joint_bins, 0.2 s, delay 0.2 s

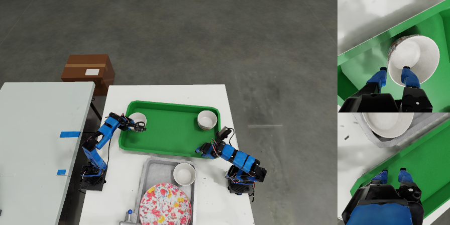R joints 33 -36 35 70 2, 98 -156 117, 18 31 -94, 49 80 35, 26. L joints -63 10 -4 70 3, 232 198 96, 24 -14 -96, 85 -45 27, 29. Camera -199 -33 934, 53 4 -85, 5 -100 -1

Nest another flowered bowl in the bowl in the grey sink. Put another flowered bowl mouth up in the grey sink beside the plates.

153 151 104 130 127 58 128 128 128 128 128 66
